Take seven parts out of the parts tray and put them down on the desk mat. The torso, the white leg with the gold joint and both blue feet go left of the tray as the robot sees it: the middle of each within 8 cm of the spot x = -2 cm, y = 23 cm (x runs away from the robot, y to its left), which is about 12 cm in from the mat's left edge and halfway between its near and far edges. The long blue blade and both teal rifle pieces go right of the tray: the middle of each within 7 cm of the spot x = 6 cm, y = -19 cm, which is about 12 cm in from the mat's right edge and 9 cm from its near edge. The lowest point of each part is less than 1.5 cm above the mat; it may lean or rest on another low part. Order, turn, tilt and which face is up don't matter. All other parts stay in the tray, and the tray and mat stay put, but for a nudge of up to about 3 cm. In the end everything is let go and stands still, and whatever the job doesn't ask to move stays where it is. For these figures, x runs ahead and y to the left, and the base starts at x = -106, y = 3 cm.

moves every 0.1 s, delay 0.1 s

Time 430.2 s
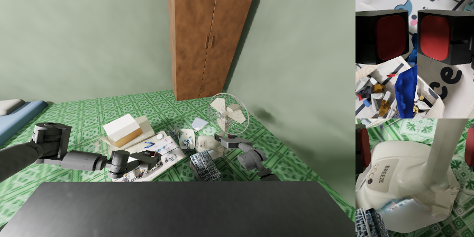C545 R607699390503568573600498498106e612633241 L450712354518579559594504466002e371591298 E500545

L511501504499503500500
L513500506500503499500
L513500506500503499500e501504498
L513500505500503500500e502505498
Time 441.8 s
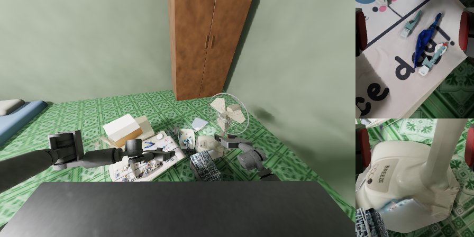C545 R607699390503568573600498498106e612633241 L474710356522583551597488478106e383602295 E500545

L489500492498494498500
L489500493499493498500
L489500492499493498500
L489499492499493498500
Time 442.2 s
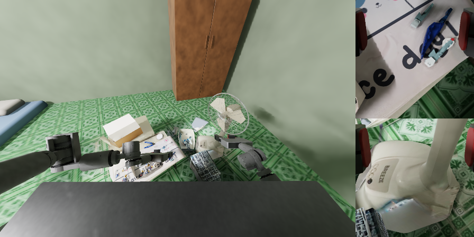C545 R607699390503568573600498498106e612633241 L469709352519584551598485488106e381604293 E500545

L488499492499493498500
L490500493499494498500
L490499494499493498500
L489499493499493498500
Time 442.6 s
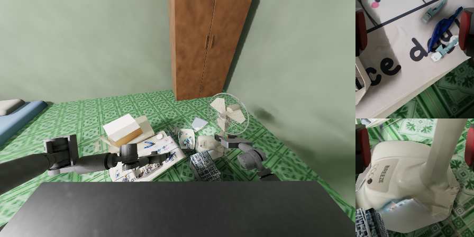C545 R607699390503568573600498498106e612633241 L465709349517584551598482499106e379605291 E500545

L489499492499493498500
L488499492499492497500
L490500493499494498500
L490500493500494498500
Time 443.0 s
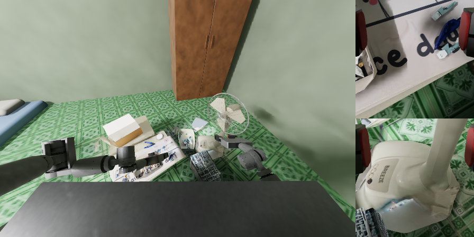C545 R607699390503568573600498498106e612633241 L460709346514585551597478509106e377607289 E500545

L489499492500493497500
L488499492499493498500
L488499492499493498500
L491499493500494498500
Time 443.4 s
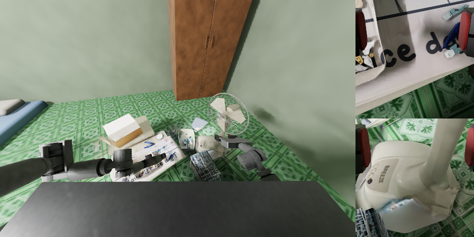C545 R607699390503568573600498498106e612633241 L456708343512585552595475519106e375608286 E500545

L490500494500494498500
L489500493500493497500
L488499492500492497500
L488499492500492498500e497499500
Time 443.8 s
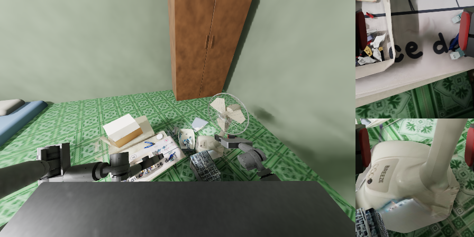C545 R607699390503568573600498498106e612633241 L451708340510584553592472528106e373610284 E500545

L491500493500494498500e498496503
L491500493500494497500
L490501493500492497500
L489502492500491497500
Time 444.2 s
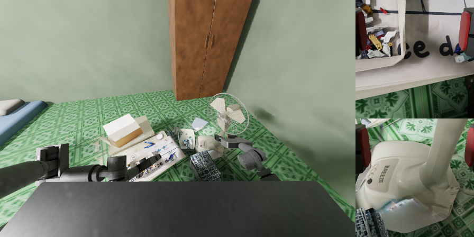C545 R607699390503568573600498498106e612633241 L447708337507584554587468538106e371610282 E500545

L490501492500492497500
L493506494501496499500
L496512496e501500501
L498513497500499500500e501498503
